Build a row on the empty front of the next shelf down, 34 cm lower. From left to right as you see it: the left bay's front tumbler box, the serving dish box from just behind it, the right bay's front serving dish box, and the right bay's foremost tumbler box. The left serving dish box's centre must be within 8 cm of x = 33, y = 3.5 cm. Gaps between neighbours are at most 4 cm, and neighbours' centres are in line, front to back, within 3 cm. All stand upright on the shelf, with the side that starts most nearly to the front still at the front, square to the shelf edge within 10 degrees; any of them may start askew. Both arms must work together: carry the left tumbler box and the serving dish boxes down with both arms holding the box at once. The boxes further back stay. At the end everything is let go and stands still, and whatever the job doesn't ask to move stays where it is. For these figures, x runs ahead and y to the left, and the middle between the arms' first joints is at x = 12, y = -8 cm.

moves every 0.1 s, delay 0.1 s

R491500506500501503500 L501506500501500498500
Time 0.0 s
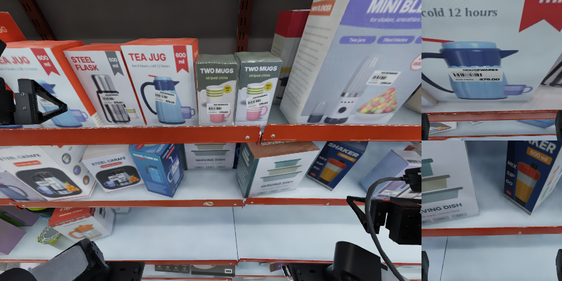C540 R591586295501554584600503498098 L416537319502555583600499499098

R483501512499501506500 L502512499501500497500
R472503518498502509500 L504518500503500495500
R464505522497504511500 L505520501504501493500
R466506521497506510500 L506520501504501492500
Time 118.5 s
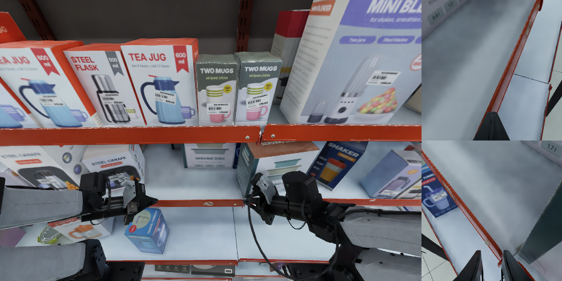C540 R531627320432555548559503581016 L453629321581544538538509408000

R526494497513485496493 L527491507501504503500
R527494497513486497500 L527491509502503504500
R528493497515488497491 L527491510503501505500
R527492497516489498494 L527491511504499505500
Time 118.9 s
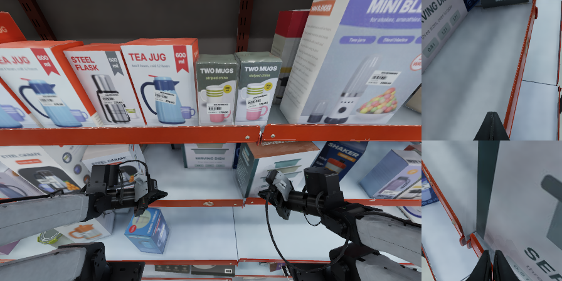C540 R544624323433552553556487582003 L462624324582545536529521407000

R526492497516490498500 L527493513505497505500
R526493496516492499500 L527496514504496506500
R526492497517493499500 L527497514505494506500
R526489498519494500500 L527495517507493506500
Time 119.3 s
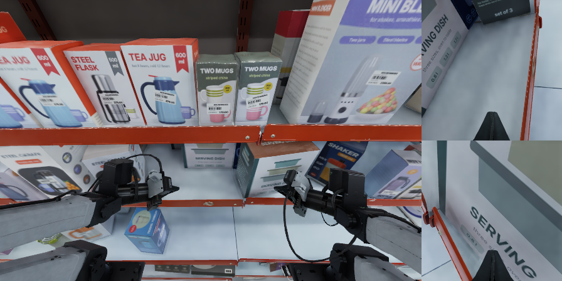C540 R557621326437545564555468577000 L473620327581544539525534409000

R525489497519495500500 L528491520510491506500
R524489497518497500500 L528490521512490506500
R524487498519498500500 L530486523515489507500
R525487498520498500500 L530486523516489507500
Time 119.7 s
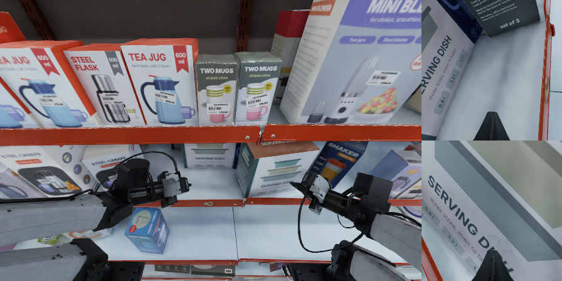C540 R571617328444534576556448565000 L483618329577543547525547416000

R525486499520498499500 L532484523518487507500
R525484499520498499500 L533484523519486507500
R511488498514496501500 L521489519513488505500
R509489500511495502500 L520489519514487506500
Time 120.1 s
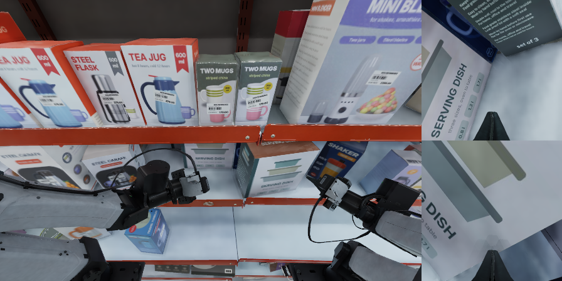C540 R584612330452520585553430547000 L495613332572537559528563427000

R512487503512495501500 L527485518517487506500
R512488509511495499500 L535482516520487506500
R507490513508494499500 L533483516520485506500
R501490518505493500500 L529486514519484507500
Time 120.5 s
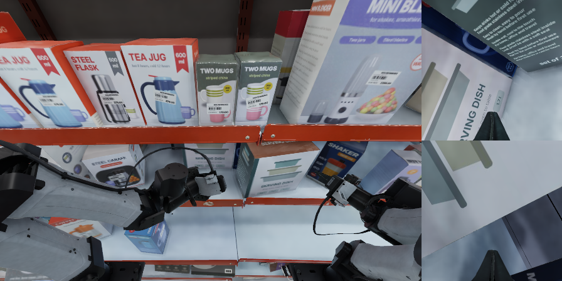C540 R590607333453510587543416533000 L505609335565527571531575442000

R498489522505492499500 L528487513519484507500
R493490525505492500500 L527487511518484507500
R493493525504494501500 L525490509516485508500
R494498520500496504500 L518493507512488507500
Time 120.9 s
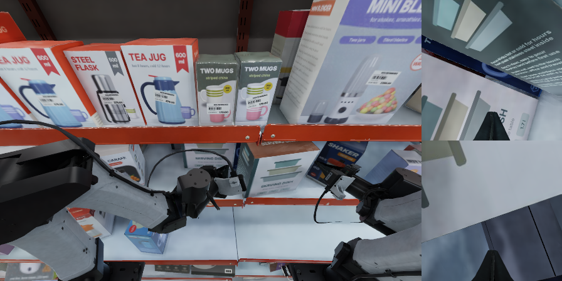C540 R590602339447504585529407523000 L515604338555514582534586462000

R495500518498497505500 L515495506510490506500
R496500517499498505500 L514496504509491505500
R496501516500498504500 L516497502508493504500
R497504514498498505500 L514499501506494504500
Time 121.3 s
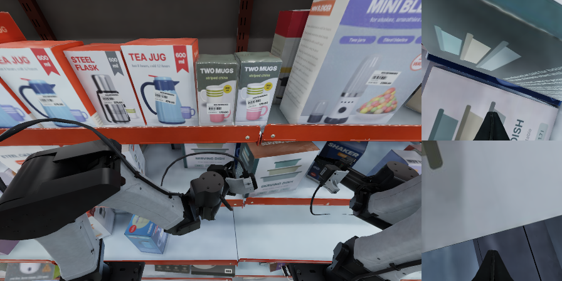C540 R588599344444500583525405517000 L519601339546506588534591476000

R497504512497498506500 L513500501505495504500
R497503512497498505500 L513500500504496503500
R497504512497498505500 L513500500504496503500
R497503512498498504500 L514501499504497503500
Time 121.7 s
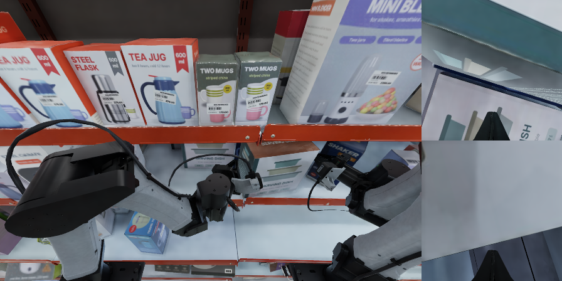C540 R587598347443497582524404514000 L522599340542503591533593482000

R497504510498499504500 L513501499504497502500
R498506508496499505500 L511503499502498502500
R499507506495499506500 L509504499
R500507505495499506500 L508504499
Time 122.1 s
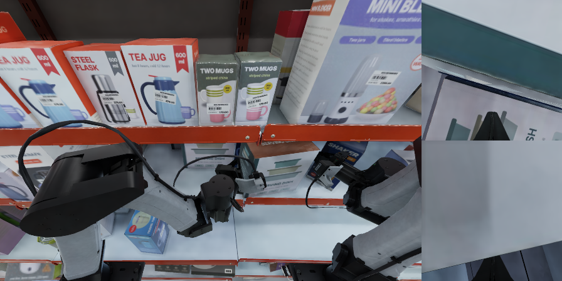C540 R586597349443496582523403511000 L523598340540500592532594486000

R500507505495499505500 L509505499
R499507505495499505500 L509505498
R499507505495498505500 L507505498
R499507505495498505500 L506504498
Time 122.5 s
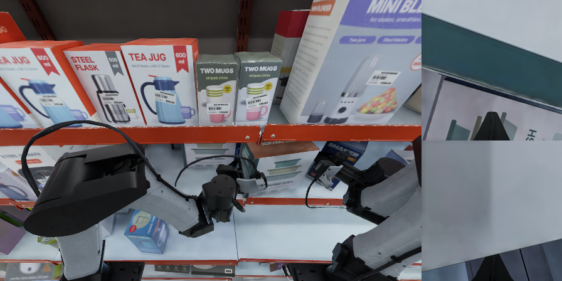C540 R586597349443496582523403511000 L524598340539500592532594487000

R499507504495498505500 L506504499
R499508504495498505500 L506504499
R499508504495498505500 L504504499
R499508504495498505500 L504503499
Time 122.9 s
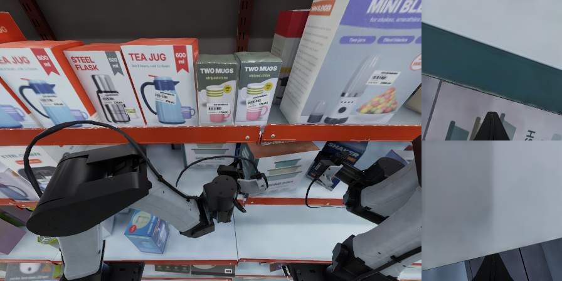C540 R586597349443495582523403511000 L524599340539500592532594487000

R499507504495498505500 L503503499
R499507504495498505500 L503502499
R499507504495498505500 L503502499
R498507504495498505500 L503503499
R499507504495498505500 L503502499
R499507504495498505500 L503502499
R499507504495498505500 L503502499
R498507504495498505500 L503503499
R498507504495498505500 L503502499
R498506502495499504500 L503502500
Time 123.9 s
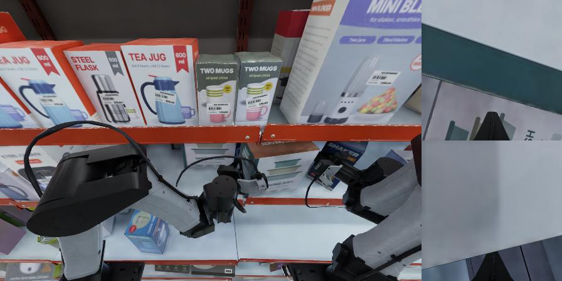C540 R586597350443496582524404512000 L524599340539500592532594487000

R499505502496499504500 L503502500
R499503502497499503500 L503502500
R499502502498499503500 L503503500
R499503502497499503500 L503502500
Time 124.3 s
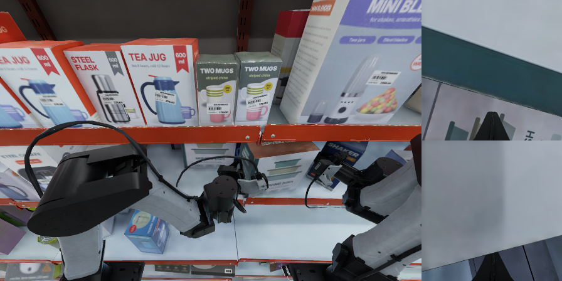C540 R586598350443496582525404513000 L525599340539500592532594487000

R499504502497499503500 L502502500
R499504502497499503500 L502502500
R499504502497499503500 L502502500
R499504502497499503500 L502502500
R499504502497499503500 L502502500
R499504502497499503500 L502502500
R499504502497499503500 L502502500
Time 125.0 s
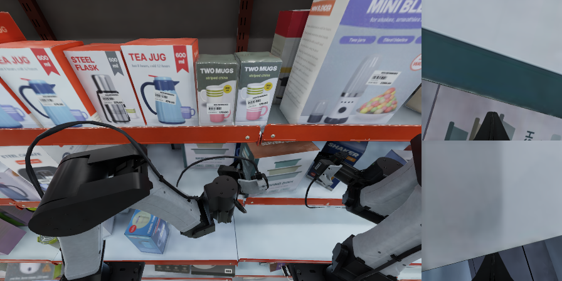C540 R586598350443496582525404513000 L525599340539500592532594487000

R499504502497499502500
R499503501
hold
hold
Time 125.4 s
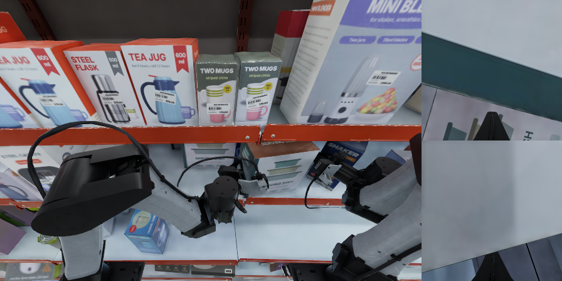C540 R586599350443497582527405515000 L525600340539500592531594486000

hold
R491501499496498504500 L506495504498503497500
R484502498492497508500 L512490508495505495500
R474499490493491507500 L523486500495512493500
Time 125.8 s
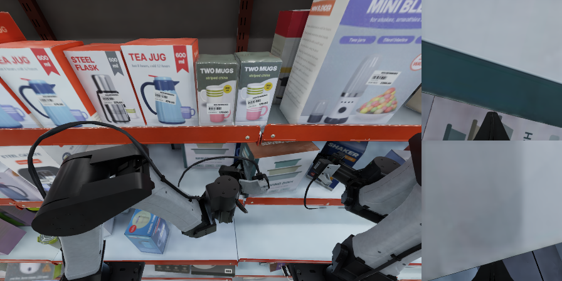C540 R585600350441498581529406519000 L526600340540502592530594485000

R467497481495485505500 L532479490497519490500
R469499480497484503500 L531477488499519490500
R462499474499477500500 L536472482500522490500
R454498468501471498500 L543467474502526489500
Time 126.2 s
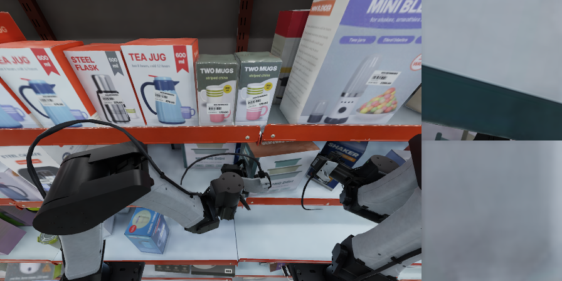C540 R584599351443498582535409523000 L528601341541505591530593481000

R456488469503473497500 L543453477503527486500
R458478471504475497500 L543440479503527484500
R458478471504475497500 L542441479503527484500
R458485472504474497500 L542442477504526483500
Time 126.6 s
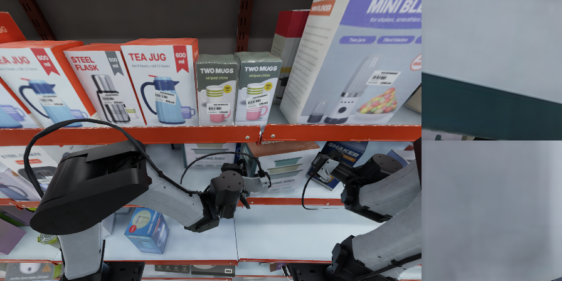C540 R584596350444497583535409521000 L528601342542506591529594480000

R458495473502474497500 L542442476504525482500
R459499473500474497500 L542442475504525482500
R459501473500474497500 L541441475505525482500
R458500473501474497500 L541441476505525482500
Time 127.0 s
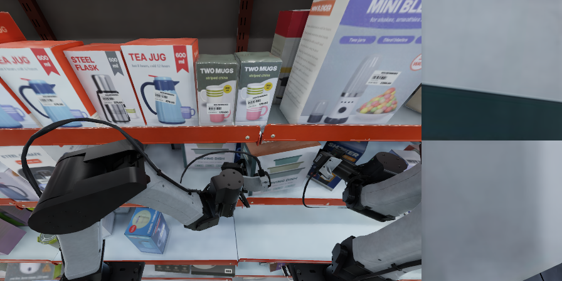C540 R584594350444496583535409520000 L528601342543507590528594479000

R458500473501473497500 L541442476505524482500
R458502473500473497500 L540442476505524482500
R458503473499473497500 L540442476505524482500
R458503473499473497500 L540442476505524482500
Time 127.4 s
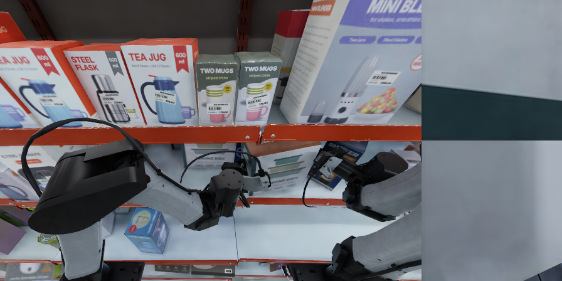C540 R584593350444495583535408518000 L528601342543507590528594479000

R458503473500473497500 L540442476504524482500
R458502472500473497500 L540442476505524482500
R458502473500473497500 L540442476505524482500
R500500500500500500500 L500500500500500500500
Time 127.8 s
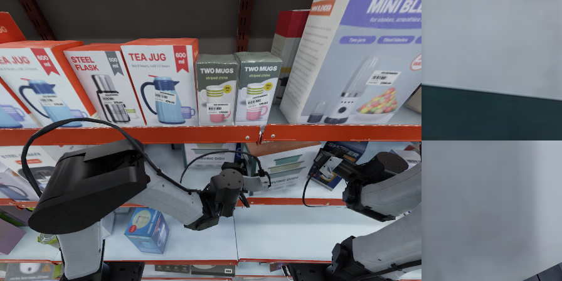C540 R584593350444495583535408518000 L528601342544507590528594479000

hold
R497500499 L502497499
R494500497500497499500 L502497499
R494500497500496499500 L502497499
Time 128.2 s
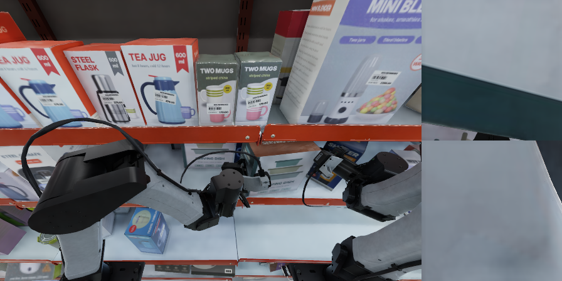C540 R585593351446495584536408517000 L528601342543507590528594479000

R494499497501496499500 L502497499
R493499497501496499500 L502497499
R494499497501496499500 L502497499
R494499497501496499500 L502497499
R494499496501496499500 L502498499
R494500497500496499500 L499496500502500499500
R493500497500496499500 L493494502505498498500
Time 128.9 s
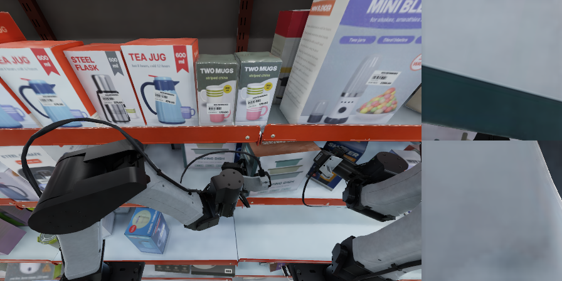C540 R585593351446495584536408517000 L528601342543507590528594479000

R494499496501496499500 L490495502507497499500
R494499496501496499500 L491504502504497503500
R493499496501496499500 L491513501501497506500
R494500496500496499500 L491515501499498506500
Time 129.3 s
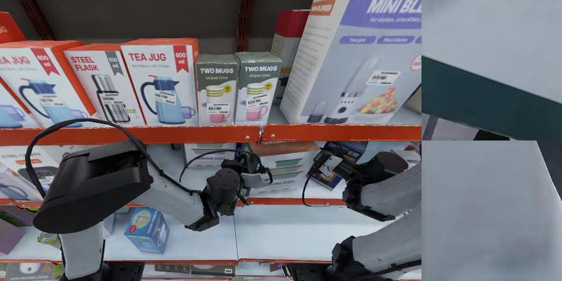C540 R585593351446495584536408517000 L528596342543498590534593486000

R494500496500496499500 L492513501499498504500
R494500496501496499500 L492512501499498504500
R494499496501496499500 L492512501499498504500
R494500496500496499500 L492512501499498504500
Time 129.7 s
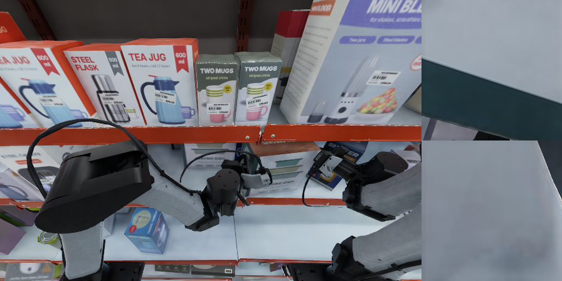C540 R585593351446495584536408517000 L528596342543498590533593486000

R494500496500496499500 L492512501499498503500
R493500496500496499500 L492512501499498503500
R494499496501496499500 L492512501498498503500
R494499496501496499500 L492512501498498503500
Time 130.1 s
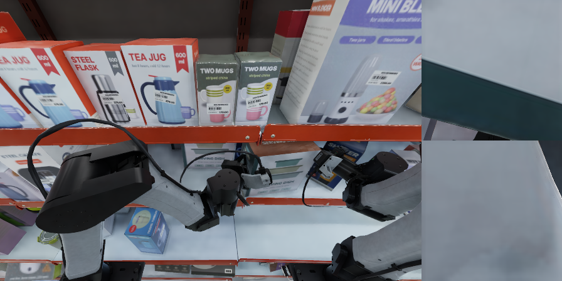C540 R585593351446495584536408517000 L528596342543498590533593486000

R494499496501496499500 L492512501498498503500
R494500496500496499500 L492512501498498503500
R494500496500496499500 L492512501499498503500
R498506496502497496500 L492512501499498503500
R507517495504499491500 L492512501498498504500
R511524494505500489500 L492512501498498504500
R508520494503500491500 L492511501499498503500
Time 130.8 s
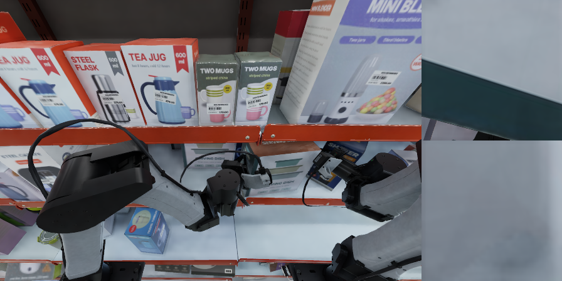C540 R586595351446495584532407515000 L528597342543498590533594486000

R502511494501499494500 L492511501499498503500
R499505494501499496500 L492511501499498503500
R499503494501499497500 L492511501499498503500
R500502494 L492511501499498503500
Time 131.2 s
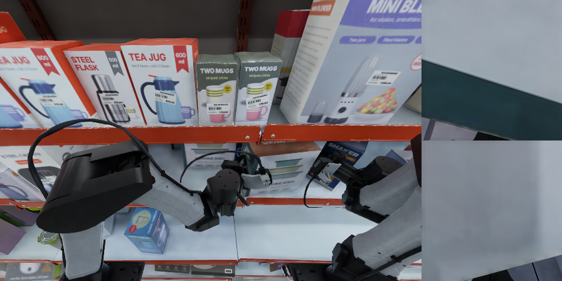C540 R587598351445497584528405514000 L528597342543498590532594486000

R500502494 L492511501498498503500
R500502495 L492511500498498503500
R500502495 L492510501499498503500
R500502495 L492510501499499503500
R500502495 L493510501499499502500
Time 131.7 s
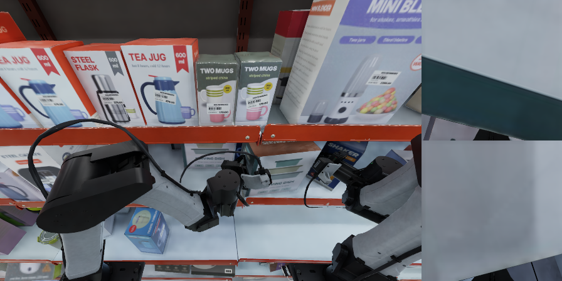C540 R587598351445497584527405514000 L528597342542499591532594486000

R500502495 L494509500
R500502495 L494508500
R499502495 L494509501499499503500
R499501496 L494508501499499503500
